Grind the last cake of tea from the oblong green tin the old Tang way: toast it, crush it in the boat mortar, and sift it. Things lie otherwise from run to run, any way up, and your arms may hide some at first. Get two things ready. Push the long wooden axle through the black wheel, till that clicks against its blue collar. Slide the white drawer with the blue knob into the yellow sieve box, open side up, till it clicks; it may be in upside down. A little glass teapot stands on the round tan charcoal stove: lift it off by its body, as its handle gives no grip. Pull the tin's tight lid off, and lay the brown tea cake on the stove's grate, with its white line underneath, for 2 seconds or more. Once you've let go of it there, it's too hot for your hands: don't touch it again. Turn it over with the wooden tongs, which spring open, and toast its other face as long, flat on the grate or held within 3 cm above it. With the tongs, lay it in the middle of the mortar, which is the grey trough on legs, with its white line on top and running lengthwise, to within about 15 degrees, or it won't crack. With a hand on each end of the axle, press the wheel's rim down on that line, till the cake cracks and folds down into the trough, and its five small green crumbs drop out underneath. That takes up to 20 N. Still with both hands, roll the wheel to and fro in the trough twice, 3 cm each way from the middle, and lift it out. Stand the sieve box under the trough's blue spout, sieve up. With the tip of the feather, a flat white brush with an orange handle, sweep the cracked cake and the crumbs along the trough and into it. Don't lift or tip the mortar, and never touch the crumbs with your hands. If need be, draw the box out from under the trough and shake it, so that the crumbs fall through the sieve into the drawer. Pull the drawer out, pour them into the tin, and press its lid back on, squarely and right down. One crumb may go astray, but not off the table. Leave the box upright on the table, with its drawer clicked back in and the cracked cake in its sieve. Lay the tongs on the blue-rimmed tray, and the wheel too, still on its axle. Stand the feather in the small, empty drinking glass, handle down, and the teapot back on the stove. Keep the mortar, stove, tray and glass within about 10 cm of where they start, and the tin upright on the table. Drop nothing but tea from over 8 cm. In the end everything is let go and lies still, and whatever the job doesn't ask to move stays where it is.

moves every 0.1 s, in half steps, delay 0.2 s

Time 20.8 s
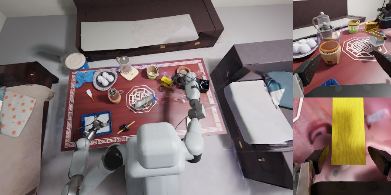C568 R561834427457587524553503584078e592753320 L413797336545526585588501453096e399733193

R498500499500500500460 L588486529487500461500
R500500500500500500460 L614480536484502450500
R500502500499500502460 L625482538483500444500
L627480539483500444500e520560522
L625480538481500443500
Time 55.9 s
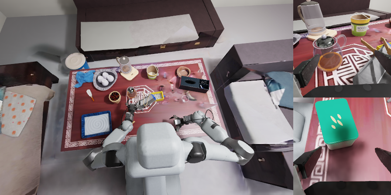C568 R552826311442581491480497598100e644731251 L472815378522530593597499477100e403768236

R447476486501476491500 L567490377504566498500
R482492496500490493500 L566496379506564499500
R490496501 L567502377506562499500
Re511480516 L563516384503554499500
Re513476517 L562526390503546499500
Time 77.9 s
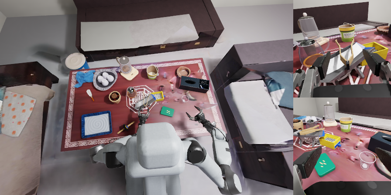C568 R594796343441526576579501561100e622742206 L494815361511514598599503488063e409774248

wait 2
L501506513
L501512524
L503518549
L505524564
L503522563503500502500
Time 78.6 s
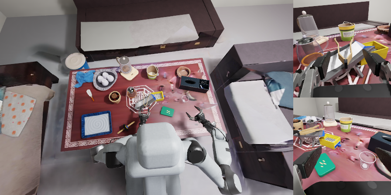C568 R594796343441526576579501561100e622742206 L495818363511515598599503488063e412775249

L501520555
L501520548e525514513
L503516544e527512510
L499514535
L499512528
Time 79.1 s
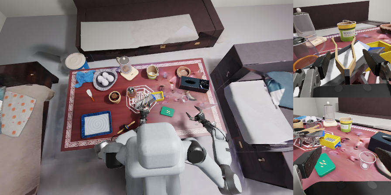C568 R594796343441526576579501561100e622742206 L497823375511514598599504488063e417778255

L498504518
L499498509
hold
hold
hold
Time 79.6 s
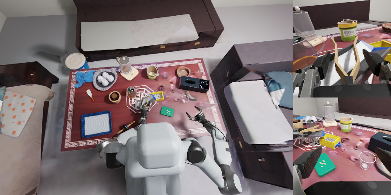C568 R594796343441526576579501561100e622742206 L497825380511514598599504489063e420779257

hold
L501498503500500500477
L499500502500500500477
L500500500500500500483
L500500500500500500495
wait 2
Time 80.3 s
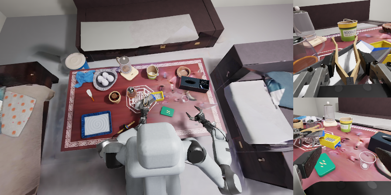C568 R594796343441526576579501561100e622742206 L497825380511514598599504488041e420779257

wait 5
L500484500
L500468500
L488446500503500511500
L475438499507502523500
L455440496513504543500
L440454493515504559500e450470490
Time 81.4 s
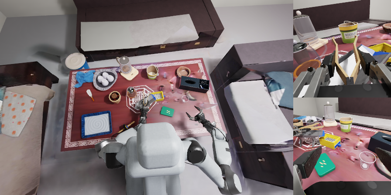C568 R594796343441526576579501561100e622742206 L495818380510514598599510488041e417777257

L434462492516504564500e449466487
L433464491516502564500
L431464490517504567500
L434460492517504567500
L430468492517504567500
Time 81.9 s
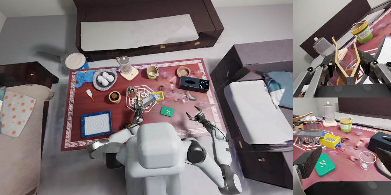C568 R594796343441526576579501561100e622742206 L481807379508505600579561490041e404769255

L433476491516506564500
L428490490515504566500e456452487
L427498492517504567500e463456484
L421506491514502568500
L416510490513502570500
